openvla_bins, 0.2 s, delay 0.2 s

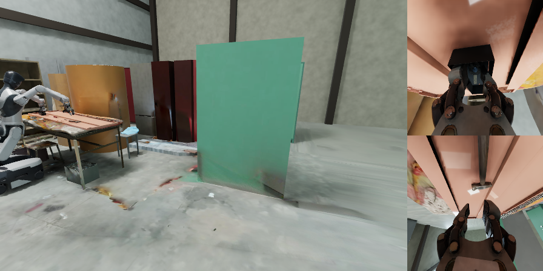R -2068 -327 3037, 32 92 23, 38 -35 86, 31. L -2952 -401 3542, -15 90 41, -72 18 -67, 24. Camera 657, 0 -96 -28

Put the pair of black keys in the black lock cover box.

128 128 128 128 128 128 67 129 128 128 128 128 128 81
